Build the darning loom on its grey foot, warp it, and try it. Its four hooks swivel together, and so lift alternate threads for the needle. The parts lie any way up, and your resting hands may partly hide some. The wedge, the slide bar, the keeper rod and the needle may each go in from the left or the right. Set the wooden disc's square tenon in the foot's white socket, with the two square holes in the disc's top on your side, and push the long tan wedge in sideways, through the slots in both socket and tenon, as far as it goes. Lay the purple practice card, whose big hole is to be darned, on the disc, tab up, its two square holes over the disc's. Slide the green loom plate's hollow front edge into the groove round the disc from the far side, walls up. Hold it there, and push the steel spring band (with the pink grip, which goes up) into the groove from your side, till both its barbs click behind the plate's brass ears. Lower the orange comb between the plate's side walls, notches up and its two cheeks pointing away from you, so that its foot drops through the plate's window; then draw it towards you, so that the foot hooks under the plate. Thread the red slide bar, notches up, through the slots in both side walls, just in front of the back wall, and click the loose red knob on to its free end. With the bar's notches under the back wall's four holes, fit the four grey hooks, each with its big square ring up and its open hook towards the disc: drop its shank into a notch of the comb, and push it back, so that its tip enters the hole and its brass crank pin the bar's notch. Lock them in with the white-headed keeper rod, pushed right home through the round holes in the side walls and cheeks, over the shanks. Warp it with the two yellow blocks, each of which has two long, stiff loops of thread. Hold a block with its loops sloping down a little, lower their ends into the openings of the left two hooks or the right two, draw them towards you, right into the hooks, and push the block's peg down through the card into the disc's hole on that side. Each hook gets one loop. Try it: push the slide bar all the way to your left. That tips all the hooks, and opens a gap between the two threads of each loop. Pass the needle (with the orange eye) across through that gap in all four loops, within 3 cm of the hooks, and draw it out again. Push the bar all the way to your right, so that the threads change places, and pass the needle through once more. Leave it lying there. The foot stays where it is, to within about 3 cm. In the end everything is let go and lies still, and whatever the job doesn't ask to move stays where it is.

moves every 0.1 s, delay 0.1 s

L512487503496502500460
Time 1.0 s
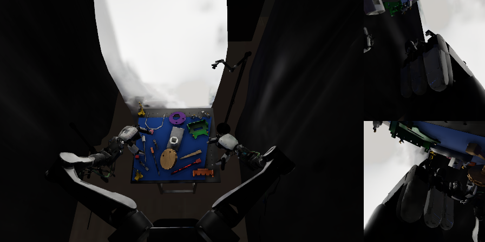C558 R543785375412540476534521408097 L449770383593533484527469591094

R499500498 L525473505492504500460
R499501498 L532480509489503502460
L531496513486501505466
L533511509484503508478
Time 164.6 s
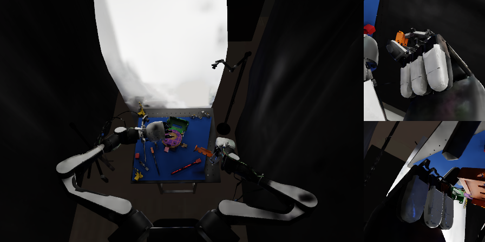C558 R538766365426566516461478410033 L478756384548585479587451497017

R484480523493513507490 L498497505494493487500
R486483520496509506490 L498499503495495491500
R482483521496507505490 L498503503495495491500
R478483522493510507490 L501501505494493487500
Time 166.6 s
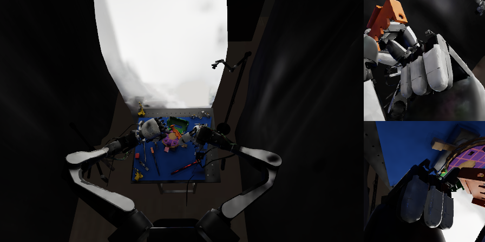C558 R499763380413539530451432446033 L479757389577560478564426522017

R492505497498500502490
R492505497498500503490
R493504498498501503490
R495504498
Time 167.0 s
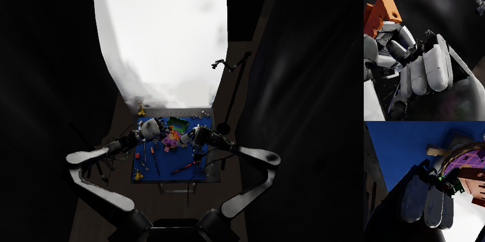C558 R497764379412537530453429448033 L479757389577560478564426522017

R497502499
R498501500
R498500500
hold
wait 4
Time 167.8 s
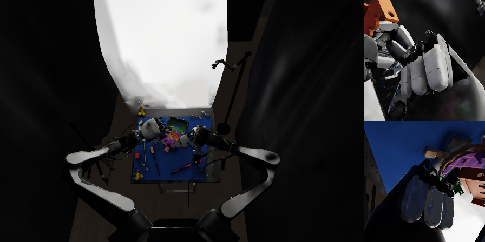C558 R496765379412536530453428449033 L479757389577560478564426522017

L504504504499500500500
L508508507498500501500
L508507506
L507507505
L505506505499500500500
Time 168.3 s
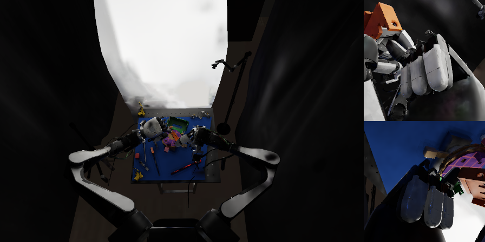C558 R496765379412536530453428449033 L481759391577560478564427523017

L505507504
L503505502
L504504502
L504504503499499501500
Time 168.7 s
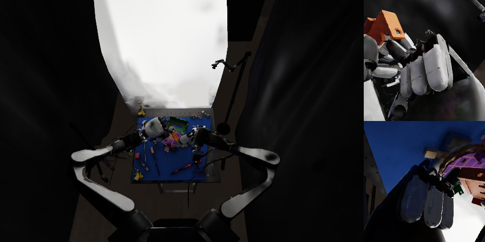C558 R496765379412536530453428449033 L483761392577560477564427523017

L504504503
L503503502
L503502503
L502501502
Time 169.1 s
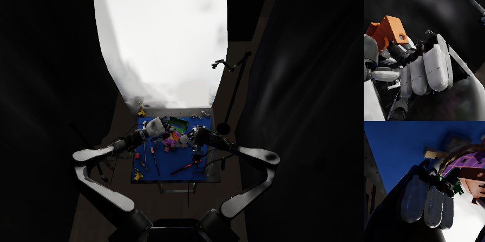C558 R496765379412536530453428449033 L484763393576560477564428525017

hold
L500500501499500500485
L500500500499500500485
L500500501500500500493
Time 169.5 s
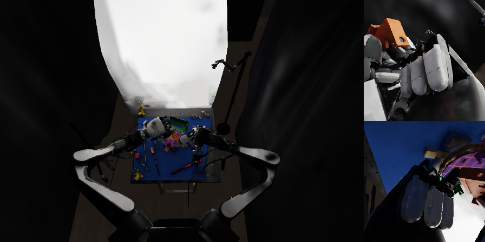C558 R496765379412536530453428449033 L484763394576560477564428525003

hold
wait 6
R500500500500500500518
R500500500500500500518
R500501500500500500514
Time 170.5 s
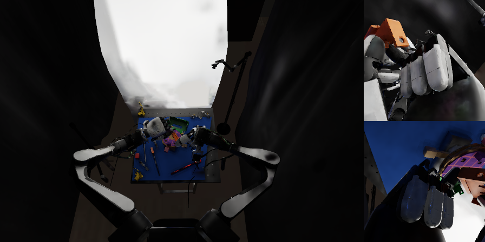C558 R496765379412536530453428449036 L484763394577560477564428525003

R500500500500500500509
R500500500500500500507
R500500500500500500506
R500500500500500500505
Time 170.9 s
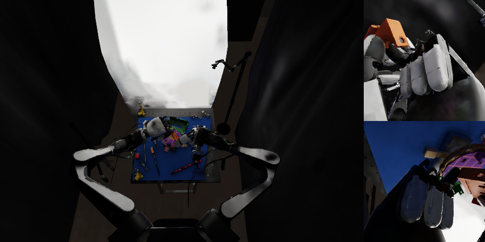C558 R496765379412536530453428449041 L484763394577560477564428525003

R500500500500500500505
R506502492500500500505
R512503486500500500505
R514504485
R511503491
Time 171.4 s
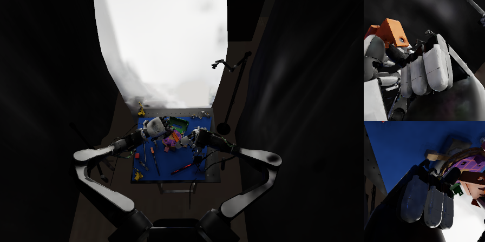C558 R498766375412536530453428449041 L484763394577560477564428525003

R509502493
R508502493
R508502493
R508502494
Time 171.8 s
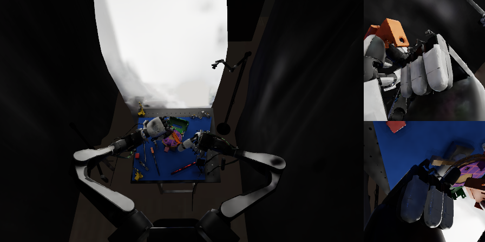C558 R501766373412536530453428449041 L484763394577560477564428525003

R507502494
R507502494
R507501494
R506501496
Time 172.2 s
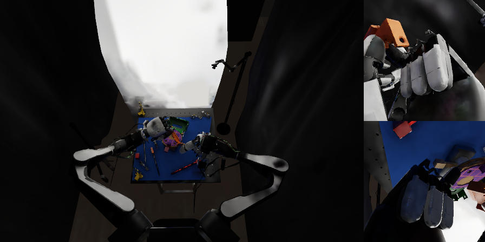C558 R503767370412536530453428449041 L484763394577560477564428525003

R503501498
hold
hold
hold
